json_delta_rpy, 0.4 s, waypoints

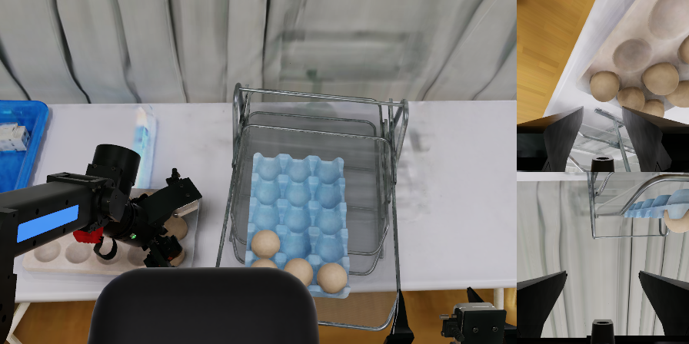R 250 -247 243, 99 2 -12, -2 100 1, 86. L 424 108 79, 23 -39 -89, 85 53 -1, 47. Camera -7 -5 856, 59 -4 -80, -3 -100 3

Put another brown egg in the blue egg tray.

{"right": {"position": {"x": 0.0, "y": 0.0, "z": 0.2}}, "left": {"position": {"x": -0.3, "y": -0.6, "z": -32.3}, "rotation": {"roll": -0.1, "pitch": 0.1, "yaw": -0.1}, "grip": 0.63}}
